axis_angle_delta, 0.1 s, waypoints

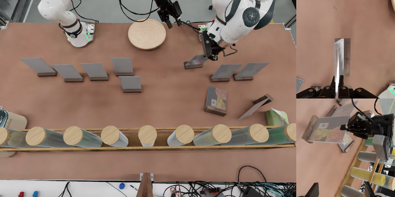R 250 150 420, 53 50 -68, 50 46 73, 74. L 301 354 255, -22 -14 -97, -96 -16 24, 7. Camera 874 19 1046, -35 0 -94, -1 100 0

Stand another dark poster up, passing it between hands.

right position: 1.5 -2.4 0.0; rotation: -0.75 0.61 0.23 2.3; gripper: 7.5
left position: 0.3 0.7 -1.5; rotation: 0.38 -0.77 -0.51 10.1; gripper: 0.0
